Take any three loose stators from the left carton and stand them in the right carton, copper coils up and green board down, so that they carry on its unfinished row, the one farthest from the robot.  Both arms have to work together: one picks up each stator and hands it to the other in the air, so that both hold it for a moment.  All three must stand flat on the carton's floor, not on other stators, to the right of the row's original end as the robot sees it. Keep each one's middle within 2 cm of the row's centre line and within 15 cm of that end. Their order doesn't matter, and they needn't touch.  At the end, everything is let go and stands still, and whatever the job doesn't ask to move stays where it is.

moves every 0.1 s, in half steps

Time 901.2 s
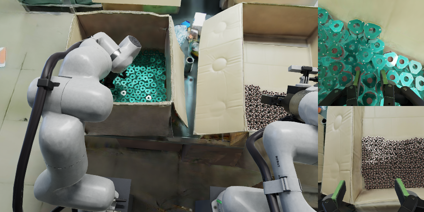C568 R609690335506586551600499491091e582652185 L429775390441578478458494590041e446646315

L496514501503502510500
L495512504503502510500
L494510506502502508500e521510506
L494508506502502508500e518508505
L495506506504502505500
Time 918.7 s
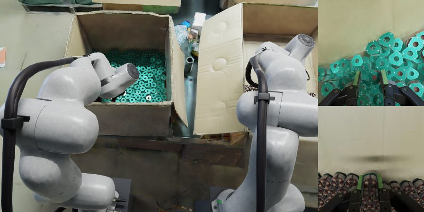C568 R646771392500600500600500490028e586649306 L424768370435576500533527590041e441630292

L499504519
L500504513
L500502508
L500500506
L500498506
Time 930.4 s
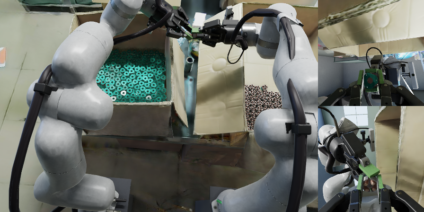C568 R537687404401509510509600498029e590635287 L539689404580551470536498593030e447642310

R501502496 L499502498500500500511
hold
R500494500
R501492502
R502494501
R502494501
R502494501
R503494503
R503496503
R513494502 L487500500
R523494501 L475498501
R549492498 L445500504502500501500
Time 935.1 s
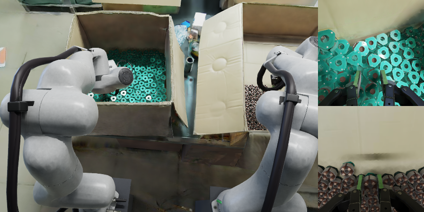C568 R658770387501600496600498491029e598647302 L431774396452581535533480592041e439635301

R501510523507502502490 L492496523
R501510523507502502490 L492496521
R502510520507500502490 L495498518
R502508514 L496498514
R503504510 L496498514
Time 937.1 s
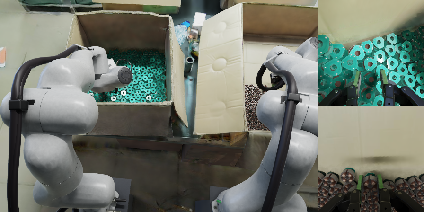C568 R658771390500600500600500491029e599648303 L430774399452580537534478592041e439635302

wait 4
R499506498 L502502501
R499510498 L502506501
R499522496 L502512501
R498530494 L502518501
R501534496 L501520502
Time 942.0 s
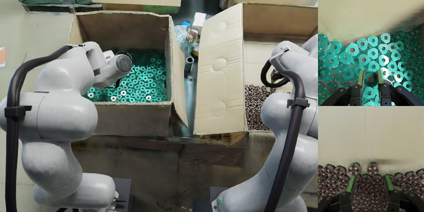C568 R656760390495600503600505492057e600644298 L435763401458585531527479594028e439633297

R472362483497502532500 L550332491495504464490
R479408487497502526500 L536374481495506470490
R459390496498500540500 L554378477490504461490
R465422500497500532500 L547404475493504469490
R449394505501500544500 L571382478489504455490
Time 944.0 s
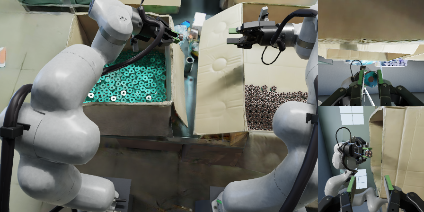C568 R572688401401513509513599501057e603638289 L525694404583555506490505599028e443628287

R368484505497502511500 L587458499508502491490
R382490504 L565464501509500495490
R395494505 L551466501507500496490
R411498504 L532468503507500496490
R424500504 L520468502505498496490
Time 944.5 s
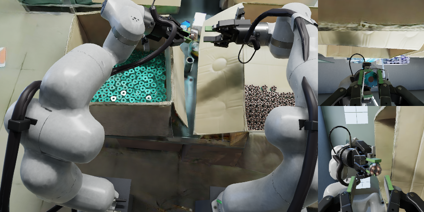C568 R547687403401509508509600501057e597636288 L536693403585553505492504600028e446630289

R439500504 L513470502505498496490
R449500503 L511470501506498498490
R461500503 L511470501508498498490
R471498502 L513470500508498498490
R484498501 L512470498506500498490
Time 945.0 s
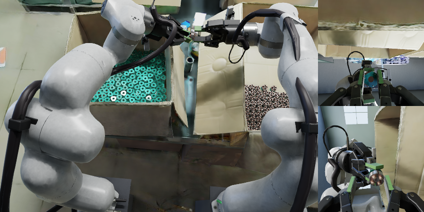C568 R539687403401509508509600500057e594635288 L536692404585553505491504599028e446630289

R492496500 L512470498505500496490
R496496501 L512470498505500496490
R498496501 L512472498505500496490
R498496501 L511472497505500496490
R498496501 L511470497505500496490
R498496501 L511470497505500496490
R498494501 L511470497505500496490
R498496501 L511470497505500496490
R498496499 L511470497505500496490
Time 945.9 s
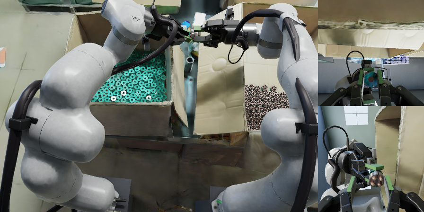C568 R538687403401509509509600500057e594635287 L537692404585553506491504600028e446630289

L510472497506500498490
L505480496
L499488496
L494492495
L494494495
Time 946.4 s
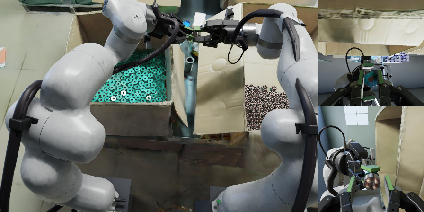C568 R538687403401508509509600500057e594635287 L538689404585552506491503600028e446630289

L494494495
L494494495
L494494495
L494496495
L496498495
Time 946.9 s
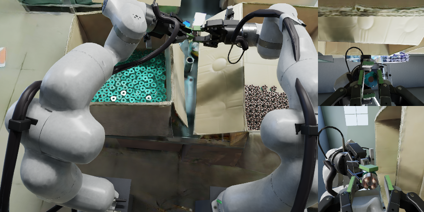C568 R538687403401509509509600500057e593635287 L538688404585552507491502600028e446630289

L496502493
L496504493
L496506493
L494506495
R500500500500500500460 L494506495
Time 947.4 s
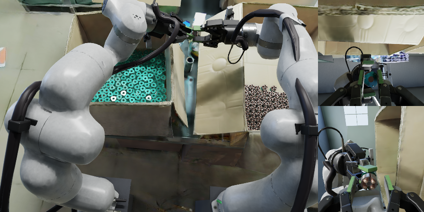C568 R538687403401509509509600499055e593635287 L538688404585552507491502600028e446629288

R500500500500500500460 L496506495
R500500500500500500460 L496504495
R500500500500500500460 L496504495
R500500500500500500468 L497504497
R500500500500500500472 L497504497
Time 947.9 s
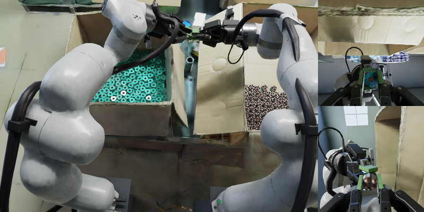C568 R538687403401509509509600499028e593635287 L538688404585552507491502600028e446629288

R501500502500500500472 L497504497
R501500502500500500472 L497504497
L497504497
L497502497
L497502497
L497502497
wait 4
L499502498500500500514
L499502498500500500513
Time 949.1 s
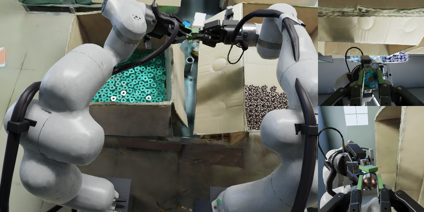C568 R538687403401509509509600499028e593635287 L538688404585552507491502600028e446629288

L499502498500500500513
L499500498500500500506
R496498499 L501498502
R496498499
R496498499 L501498504
R496498499 L501500504
R496498499 L501500504
R496498499 L501498504
R496498499 L502498506
R506498498 L492498507
R518498497 L481498508
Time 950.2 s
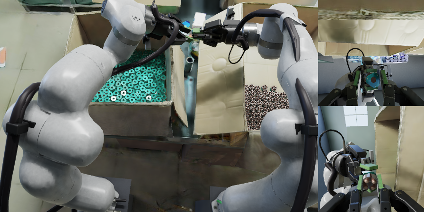C568 R539687404401509510509600499028e594635287 L537689403585552507490502600041e445629287

R546496494 L456496507
R574496490 L433496506
R614496482499496498490 L402492501
R639500475498494494490 L378488497502506499500
R667508472497494476490 L370484491502506499500
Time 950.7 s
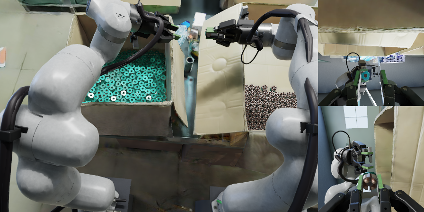C568 R555686403401510512510599499028e597635286 L522688406585552509487503599041e443628285

R683514469494494460490 L373482486502508499500
R691522469492492446490 L390482481502508501500
R691526469492492438490 L404484479502508501500
R689538470490492434490 L425486479502508501500
R689548470490492432490 L437490479501508502500
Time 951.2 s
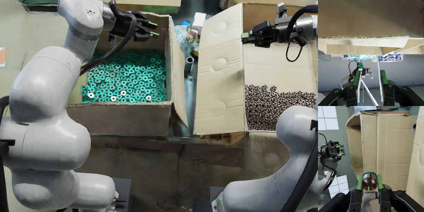C568 R587689399409540512540591496028e603635284 L504685405586551510487502599041e439626281

R687562470487494431490 L455494482501508504500
R689572474487494431490 L466496485501508504500
R687588477487494431490 L480498489503508503500
R687600483489494430490 L489500491502508501500
R681614485489494430490 L491502492501510502500
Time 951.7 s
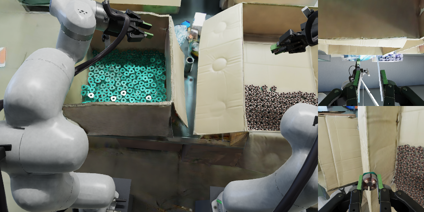C568 R622700393435576508575565491028e606636285 L498683403585551510487502599041e438626279

R675624484491492430490 L493502492501508502500
R662640484491492430490 L492500494501508502500
R651650481491492430490 L493500496501508502500
R628664476490490432490 L493500496502508501500
R613670472488490435490 L493500496502508501500
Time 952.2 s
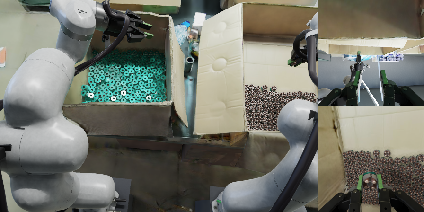C568 R655726392479598505597521488028e606638289 L498684403586551510487503599041e438626279

R587668471489490449490 L493500496503508503500
R570662470490492461490 L493500496501508502500
R553650474492494475490 L493500496501508502500
R544640474493494485490 L493500496501508502500
R531622478493494492490 L493500496501508502500
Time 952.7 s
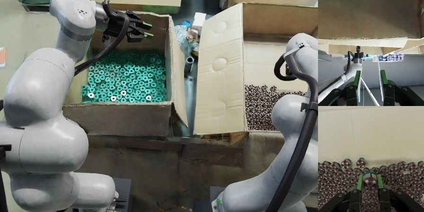C568 R666753390498600502599502488028e606643296 L498684403586551509488503599041e438626279

R526610482494494495490 L493500496501508502500
R518592484495492497490 L494500500503506503500
R513580488498492499490 L497498503
R507562489498492501490 L502498506
R503550491499492502490 L504498505
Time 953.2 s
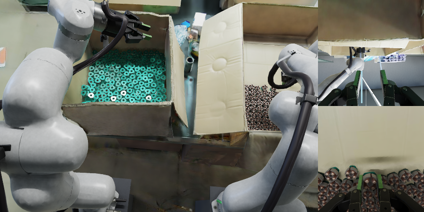C568 R669767389501600500599499487028e607648301 L497684402585552508490502599041e437626279

R501534489499492502490 L504498505
R499524490499492502490 L504498505
R499518490499490502490 L506498505
R497516490499490502490 L506498505
R497516490499490502490 L506498505
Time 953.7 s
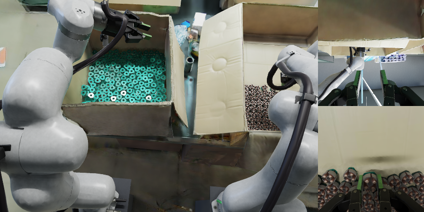C568 R669769389501600500599499487028e607649302 L497684402585552508490501600041e437626279

R497516490499492502490 L505500503
R499516490499492502490 L505502503
R498516488499492502490 L505502503
R498516488499492502490 L505502503
R498516488499492502490 L505502503
R498516488499492502490 L503502503
R498516488497492503490 L503502503
R497514490499492502490 L502502506
R498510494499494502490 L500502506
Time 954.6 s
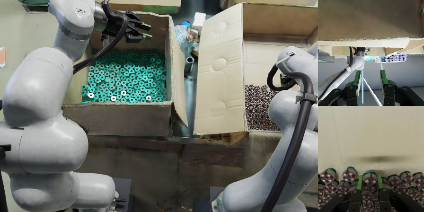C568 R669770388501600500599499489028e608649302 L497683402585552507491501600041e437626279

R499506496 L500502506
R499506496 L500502506
R499504496 L499502504
R497504497 L501502504
R497504497
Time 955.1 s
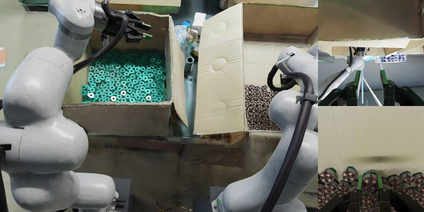C568 R669770388501600500599499490028e608649302 L497684402585552507491501600041e437626279

R497504497
R499504496
R499504496
R499504496
R499504498
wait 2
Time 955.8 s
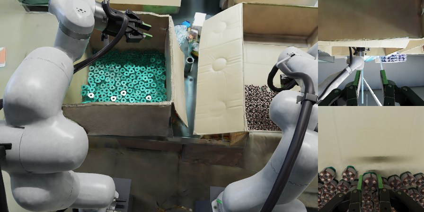C568 R669771388500600500600500491028e608649302 L497684402585552507491501600041e437626279

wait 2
R500504500
R499510498
R499522496
R501530496
R501534496
R501534498
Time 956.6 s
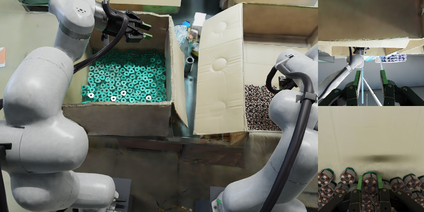C568 R669775387500600499600500491028e609650303 L497684402585552507491501600041e437626279

R501530498
R502524499
R502516499
R502510501
R502504501502500499514
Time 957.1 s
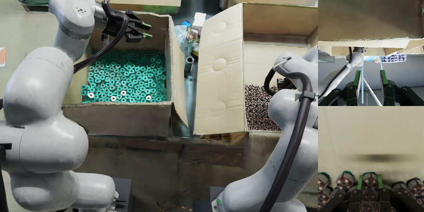C568 R669779386500600499600500491028e609652304 L497684402585552507491501600041e437626279

R502502501502500499509
R502502501502500499509
hold
hold
hold
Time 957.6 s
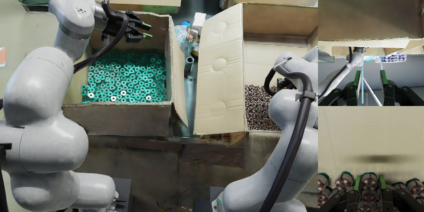C568 R669779387500600500600500491037e610652304 L497684402585552507491501600041e437626279

hold
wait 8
R500490500
R500480500
R498454501
R498428499
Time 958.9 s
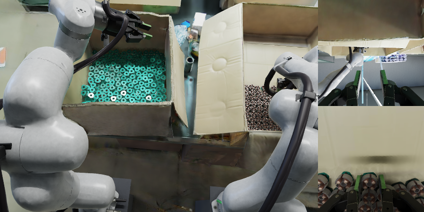C568 R669778387500600501600500491037e609651303 L497684402585552507491501600041e437626279

R494394495
R492372486
R484368474494500500500
R479376465492502500500
R473400458491504498500
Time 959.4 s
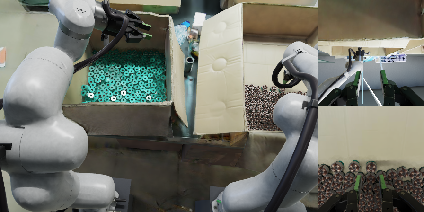C568 R668760389499600504600501492037e608644297 L497684402585552507491501600041e437626279

R468422455491504498500
R470446455491504497500
R475462458491504498500
R483474463491504498500
R490482467491504498500
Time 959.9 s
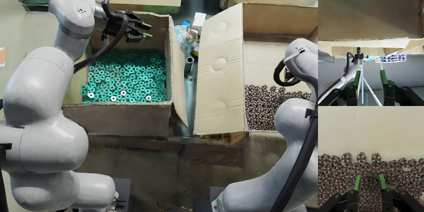C568 R664751386499600504600502493037e605639291 L497684402585552507491501600041e437626279

R495486470491504497500
R496488474491504497500
R495488476491504497500
R495486476491504497500
R496486478493504498500
R497486478493506498500
R497486478493506498500
R497486478493504498500
R496486478493504498500
R496486478493504498500
R496486478493504498500
R496486478493504498500
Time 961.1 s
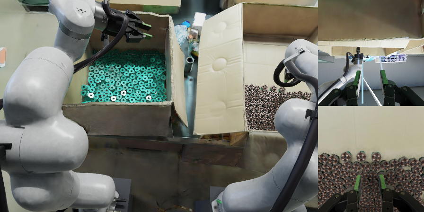C568 R664751385499600503600501493037e605638290 L497684402585552507491501600041e437626279

R496484478493504498500
R496486480493504498500
R496488487495502497500
R497494490
R498496492
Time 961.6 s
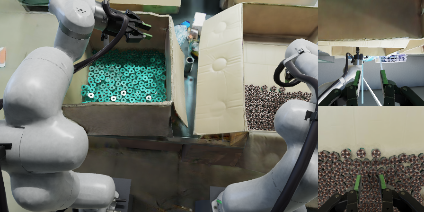C568 R664749383500600501600500492037e604638289 L497684402585552507491501600041e437626279

R500498492
R500496492
R500496494
R500496494
R500496494
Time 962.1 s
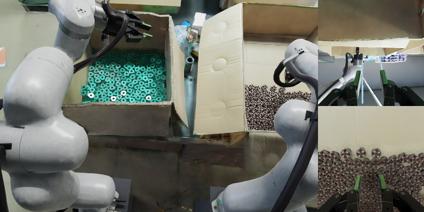C568 R663750383500600501600500492037e604638289 L497684402585552507491501600041e437626279

done
